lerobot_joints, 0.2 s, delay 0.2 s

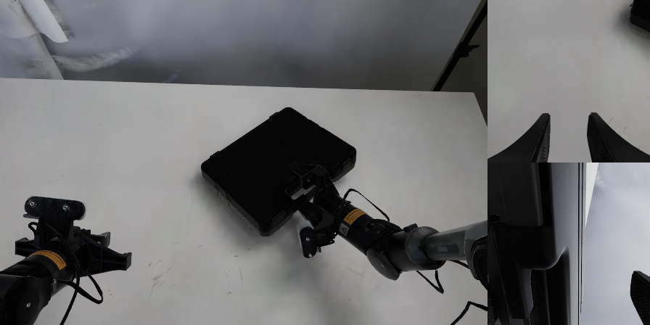R joints 23 114 -37 -16 -53 -88, 391 -71 92, 74 58 -34, 27 21 94, 90. L joints -6 57 -25 -3 26 3, 249 271 162, 65 -8 -76, -13 -99 0, 24. Camera 7 30 747, 56 1 -83, 1 -100 0
{"right_j1.pos": 23.3, "right_j2.pos": 114.2, "right_j3.pos": -37.0, "right_j4.pos": -16.0, "right_j5.pos": -52.9, "right_j6.pos": -87.6, "right_grip.pos": 91, "left_j1.pos": -5.5, "left_j2.pos": 56.8, "left_j3.pos": -25.5, "left_j4.pos": -2.9, "left_j5.pos": 25.7, "left_j6.pos": 2.6, "left_grip.pos": 24}

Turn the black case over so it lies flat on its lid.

{"right_j1.pos": 23.4, "right_j2.pos": 118.2, "right_j3.pos": -35.2, "right_j4.pos": -15.8, "right_j5.pos": -52.8, "right_j6.pos": -88.8, "right_grip.pos": 100, "left_j1.pos": -5.5, "left_j2.pos": 56.8, "left_j3.pos": -25.5, "left_j4.pos": -2.9, "left_j5.pos": 25.7, "left_j6.pos": 2.6, "left_grip.pos": 24}
